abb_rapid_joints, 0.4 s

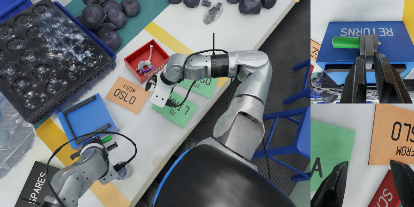R joints -20 -76 29 -21 -1 9 54, 246 -187 48, 25 32 -91, 92 22 33, 49. L joints -96 60 -89 -20 39 -34 -54, 283 56 98, 40 -18 -90, 42 91 0, 8. Camera 102 10 690, 18 -25 -95, -82 -57 0
T_ROB_R: MoveAbsJ [-19.6,-75.6,29.4,-21.1,-1.4,9.4,54.3], vmax, fine, tool0;
T_ROB_R: g_MoveTo 49.2;
T_ROB_L: MoveAbsJ [-96.0,60.5,-88.5,-20.4,39.1,-34.1,-53.8], vmax, fine, tool0;
T_ROB_L: g_MoveTo 7.9;

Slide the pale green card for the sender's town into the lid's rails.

T_ROB_R: MoveAbsJ [-27.6,-78.9,35.0,4.9,16.1,22.6,69.1], vmax, fine, tool0;
T_ROB_R: g_MoveTo 50.5;
T_ROB_L: g_MoveTo 0.0;
